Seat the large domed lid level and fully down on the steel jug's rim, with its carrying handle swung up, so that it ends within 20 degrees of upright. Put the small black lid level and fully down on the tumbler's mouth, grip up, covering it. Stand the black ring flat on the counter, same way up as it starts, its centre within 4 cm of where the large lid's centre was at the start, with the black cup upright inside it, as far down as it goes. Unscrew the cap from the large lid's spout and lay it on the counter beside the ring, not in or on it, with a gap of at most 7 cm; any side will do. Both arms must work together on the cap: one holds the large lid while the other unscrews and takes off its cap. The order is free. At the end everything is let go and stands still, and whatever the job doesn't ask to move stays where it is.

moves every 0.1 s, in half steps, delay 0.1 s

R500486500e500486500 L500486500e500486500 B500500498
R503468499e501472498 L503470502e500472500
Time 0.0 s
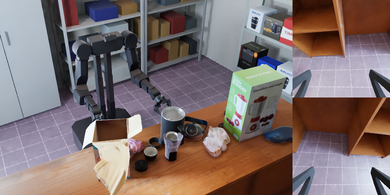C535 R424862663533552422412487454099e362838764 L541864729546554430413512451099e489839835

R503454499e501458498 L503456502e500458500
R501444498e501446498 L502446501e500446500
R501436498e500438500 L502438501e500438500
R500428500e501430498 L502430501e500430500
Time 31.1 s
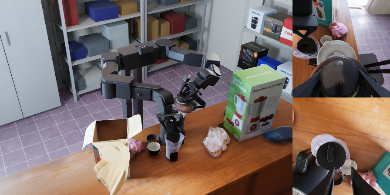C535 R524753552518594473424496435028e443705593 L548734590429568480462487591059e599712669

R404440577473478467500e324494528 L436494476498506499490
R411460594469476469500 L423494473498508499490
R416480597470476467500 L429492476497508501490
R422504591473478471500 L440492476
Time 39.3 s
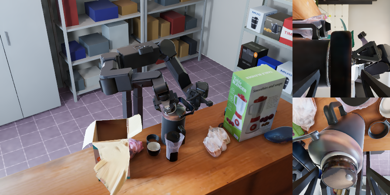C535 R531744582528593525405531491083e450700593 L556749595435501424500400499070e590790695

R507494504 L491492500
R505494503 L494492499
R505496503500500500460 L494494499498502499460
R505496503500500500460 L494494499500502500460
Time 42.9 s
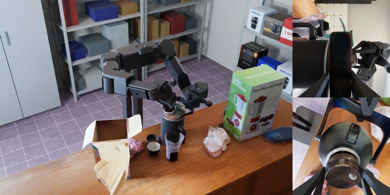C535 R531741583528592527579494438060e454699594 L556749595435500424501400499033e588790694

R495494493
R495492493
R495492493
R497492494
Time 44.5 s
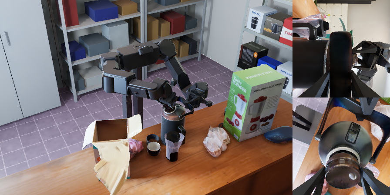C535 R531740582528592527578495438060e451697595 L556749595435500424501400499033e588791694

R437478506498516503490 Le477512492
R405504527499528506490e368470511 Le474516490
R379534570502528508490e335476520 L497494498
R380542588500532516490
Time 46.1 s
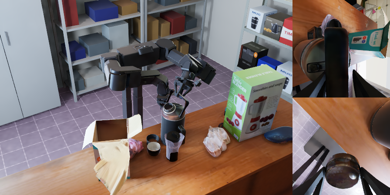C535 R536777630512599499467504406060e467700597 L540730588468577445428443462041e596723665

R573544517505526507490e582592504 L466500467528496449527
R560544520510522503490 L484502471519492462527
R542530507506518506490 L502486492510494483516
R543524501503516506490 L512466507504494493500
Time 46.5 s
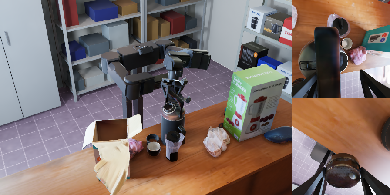C535 R548784629509600498450503413060e483711599 L533730585491590457416470455068e584698659

R537528502503516506490 L529444534497500496500
R534532505505516507490e537548511 L545438559493504496500
R525528505506514506490e527546508 L570464580490508492500
R525524505506512501490 L576492590489512491500
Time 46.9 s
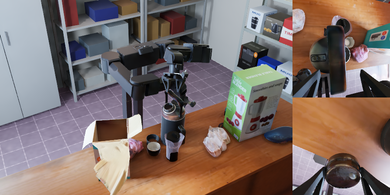C535 R554788626505600498439501421060e488715601 L539721593493588453413471459068e588692666

R519516503505508503490 L558506580490514492500
R520516502505508503490 L542504564492512493500e558500569
R517520502504510505490 L521508532497506496500e527492538
R516522504504510505490 L518498512
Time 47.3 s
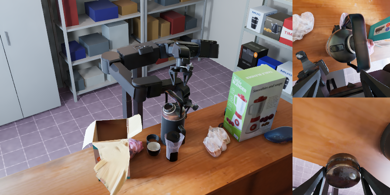C535 R557789622504600497433501426060e491718602 L546723606491586450409473469068e599693677

R512524507506508506490 L512492502
R510526508506510506490 L513496501
R510538508504506505490 L513498501
R509550512 L513498501
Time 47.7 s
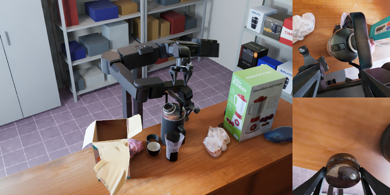C535 R560792620502600498427500432060e493721603 L547722606492586450409473469068e600692679

R503556515 L512496500
R499554518 L509496500
R499542518 L504498500
R501532519e505536503
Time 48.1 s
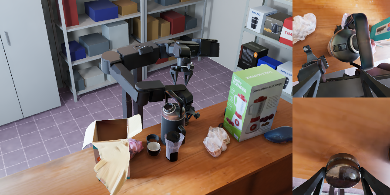C535 R560800620501600499426500432060e494726604 L548722606492586449409473468068e600692679

R501528519e505532503
R500530525506496501490
R502518522
R503512520
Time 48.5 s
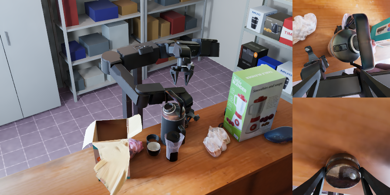C535 R560803620500600499427499432060e494729604 L548722606492586450409473468068e600692679

R501510519
R501510519
R502510522
R500508521
R502506517
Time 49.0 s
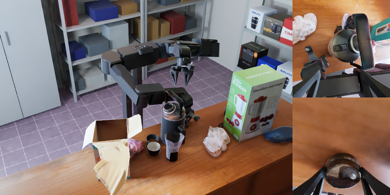C535 R560804621500600499427500431060e495730604 L548722606492586450409473468068e600692679

R502502513
R501500507
R500500504
hold
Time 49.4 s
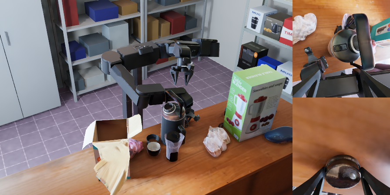C535 R560805621500600500428500431060e495731604 L548722606492586450409473468068e601692680

hold
R499498502500500500517 L512504516498504499500
R499498502500500500517 L524510531496510495500
R500496500500500500515 L545516559490518492500
L556526577488524489500
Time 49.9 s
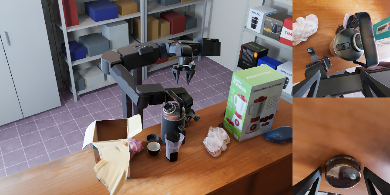C535 R560805621500600500428500431075e495731604 L552722611491584447406475476068e606695689

R500478500 L569538595486526488500
R500460500 L572536601483526486500
R475444512498486495500 L573538607481526485500
R452432517495474488500 L573534604479526484500
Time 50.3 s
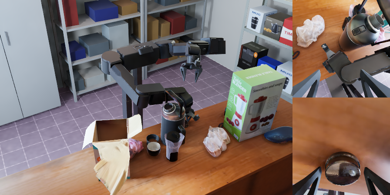C535 R559801624500600500429500429075e491729602 L567729629487579440402482497068e618704716

R408448522495456481500 L574534605481524485500
R382468524494446478500 L575532603480522487500e493568690
R371476518494440478460 L573530595482518488500e473552677
R378476510493436480460 L568530588483514490500
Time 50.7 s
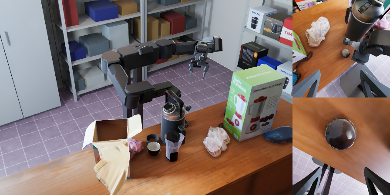C535 R542795629516599501459508409062e473724594 L581736650482571432402493518068e619715751

R384476482491438479462 L555518565487510490500
R391476462491440479482e325470478 L549516548494504494500
R398478436491446479500e316478494 L528506516
R409482422494450478500 L517506503
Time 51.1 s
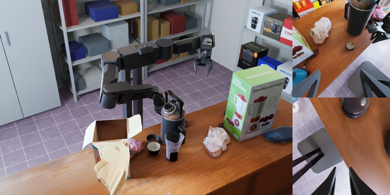C535 R523791626531595509509506401022e445719590 L588739661480567428403499525068e613718770

R419482395491452479500 L506502497
R435478370489456478500 L504500497
R447480345489460478500 L504500497
R453480339488462480500e443502516 L504500497
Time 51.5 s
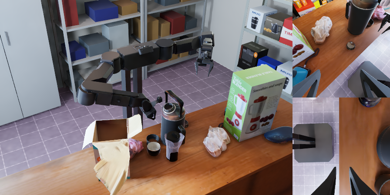C535 R509789613539589525555500416022e422717592 L589739660480567428403499525068e612718771

R466484346487472482500e471512507 L504500497
R481486366493478480500
R487518420498492492500
R505532457501508498500
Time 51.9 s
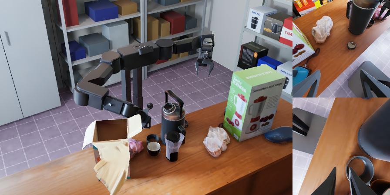C535 R503788589543586527569488429022e417719594 L589739660481567428403499525068e612718771

R508522493
R505508498
R502496492
R500496491
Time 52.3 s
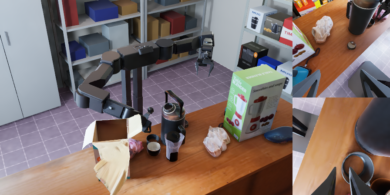C535 R504792590543586529569489429022e419721593 L589739660481567428403499525068e612718771

R500496491
R500496491
R500496491
R499496493
R500496496
R501496498
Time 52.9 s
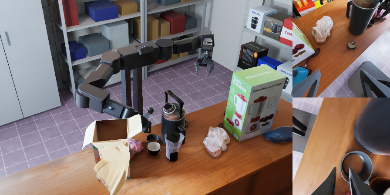C535 R504792589543586528569489429022e419722593 L589739660481567428403499525068e612718771

hold
R502516501
R504534500
R508548507
R509554512
R509542512
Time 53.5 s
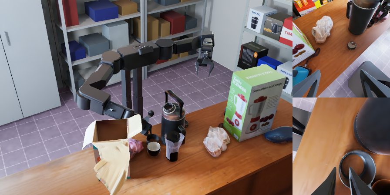C535 R505798589543586527569488429022e420725592 L589739660481567428403499525068e612718771

R509532509
R506518506
R502510505
R501504503
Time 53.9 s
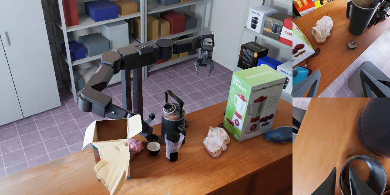C535 R507802590543586527569488429022e422728592 L589739660481567428403499525068e612718771

R500504504
R501504503
R500504504
R500504504500500500477
R501502503500500500477
R500500504500498500490
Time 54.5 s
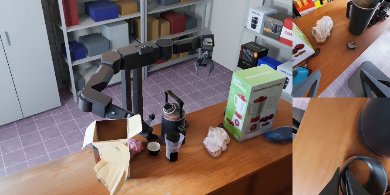C535 R507803590543586527569488428007e422728592 L589739660481567428403499525068e612718771

R500500504500498500494
R501500503500500500494
R501500503500500500494
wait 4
R489480508
R479460513
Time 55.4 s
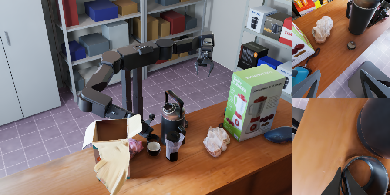C535 R507803590543586527569488428006e420727592 L589739660481567428403499525068e612718771

R463426521
R450402516
R470416541495514497494
R495446575497524498494
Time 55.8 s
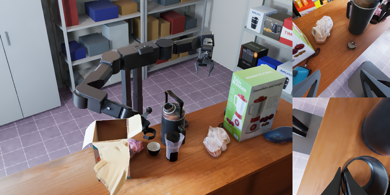C535 R502789593546586523563487423006e414723594 L589739660481567428403499525068e612718771

R517480622502524501494
R536488632500532500494
R557492632501534498494e537540484
R572500638505530498495e584562469
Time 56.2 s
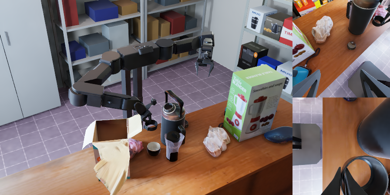C535 R509788610549587505536485408006e416724594 L589739660481567428403499525068e612718771

R600498624507530495495
R612490603505530496495
R624492566501536498495
R631496545501536498495
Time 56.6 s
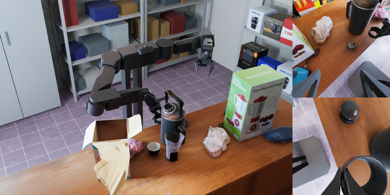C535 R530789628549587493506489401006e442736591 L589739660481567428403499525068e613718770

R633498507499540497495e662542521
R634504469496546498495e638532531
R625508443500546500495
R618504430497542501495
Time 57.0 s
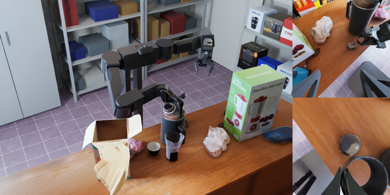C535 R555790629546587481480489403006e471743594 L589739660481567428403499525068e613718770

R594500424498538499495
R574502429497530501495
R553502438499524502495
R545500443500520500495
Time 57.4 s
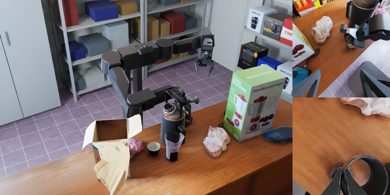C535 R570792617541586471461488409006e484744599 L589739660481567428403499525068e613718770

R541496450500518500495
R540498449500518500495
R537508454500516500495
R531516456500516500495
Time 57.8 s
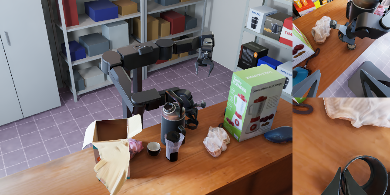C535 R578792610539586467452488413006e489744602 L589739660481567428403499525068e613718770

R514534471501510503495
R504546484501506503495
R498540492
R498528492
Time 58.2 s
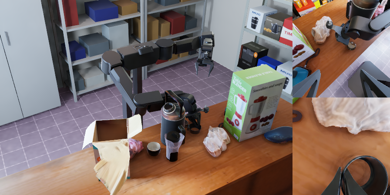C535 R580800607537586466449489415006e491748604 L589739660481567428403499525068e613718770

R499518493
R500516491
R498512495
R498506495
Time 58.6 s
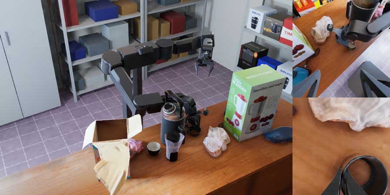C535 R580802607538586466449489415006e491750605 L589739660481567428403499525068e613718770

R498506495
R497506494
R497506494
R497506494
R497506494
R497506494
R496506495
R496506495
R496506495
R496506495
R496506495
R497500496499500502518
R497496496499500502518
R498496495500502500515
R502490496
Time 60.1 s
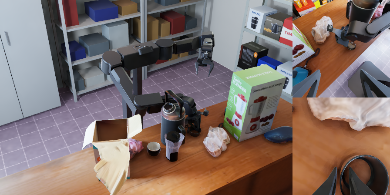C535 R580803607537586466449488415022e492750605 L589739660481567428403499525068e613718770

R501470498
R500450500
R478428511497496494500
R459412521493494487500
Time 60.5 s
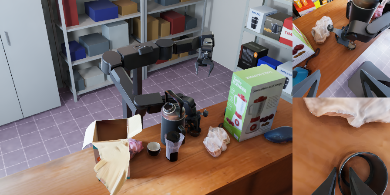C535 R578801608535588466447489416022e489749604 L589739660481567428403499525068e613718770

R417426534493490484500
R388448541491490484500
R373462549493490484500
R371466552495490484500
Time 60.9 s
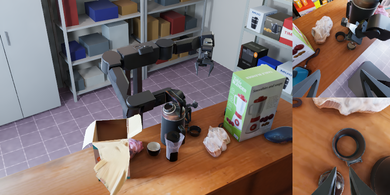C535 R560792614544582462447489416022e478746597 L589739660481567428403499525068e613718770

R369464539497492485500
R362470527500496488500
R362472506499500490500
R364472494499502493500
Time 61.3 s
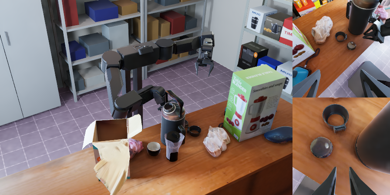C535 R535788618550577460446492416022e459746593 L589739660481567428403499525068e613718770

R370472467501510494500e347508491
R378472448503512495500e323518505
R392480422509520496500
R406470402506522497500
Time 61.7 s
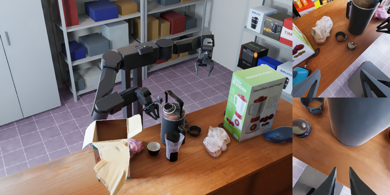C535 R512787608547578459440495420022e432747593 L589739660481567428403499525068e613718770

R433462381504522497500
R444470369504524500500
R464474350504528502500
R474476349507526504500
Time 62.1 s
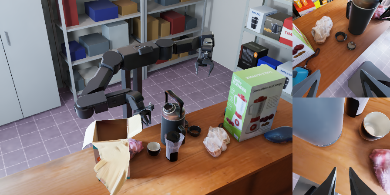C535 R503783588542581460433499426022e412745597 L589739660481567428403499525068e613718770

R489474346506524506500e498486499
R496462338504524505500e516482491
R509466359504520500500
R520472385504516500500
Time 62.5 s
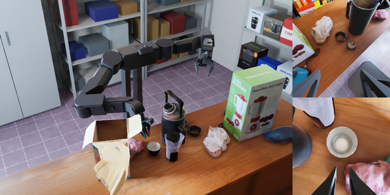C535 R502783562533586461425499434022e412744597 L589739660481567428403499525068e613718770

R515494426503510499500
R511510456499506497500
R505504482
R503496495
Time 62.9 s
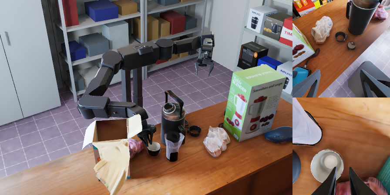C535 R504785552531587461422499438022e417743595 L589739660481567428403499525068e613718770

R504488500
R504488500
R503488499
R504490502
R504490502
R502492501
R502494501
R500496500
R500496500
R501496498
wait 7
R503514499
R508532498
R508548498
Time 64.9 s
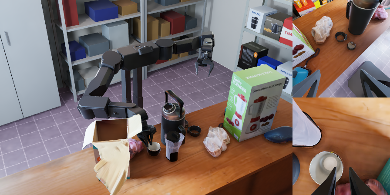C535 R506785552533585459422500437022e418744595 L589739660481567428403499525068e613718770

R503562495
R495558493504502505500
R495548493
R495534497
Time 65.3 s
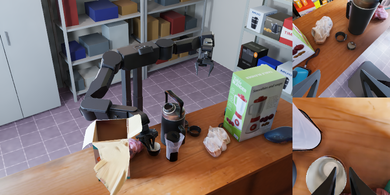C535 R507792550533585460422501437022e419747595 L589739660481567428403499525068e613718770

R493528501
R492522502
R492520502
R492520502
R492520502
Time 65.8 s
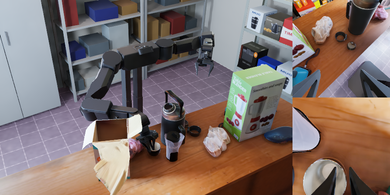C535 R507793550533586461422501437022e420748595 L589739660481567428403499525068e613718770

R493516501501502503478
R496508500499502502478
R498502499500500500490
R500498500500500500495
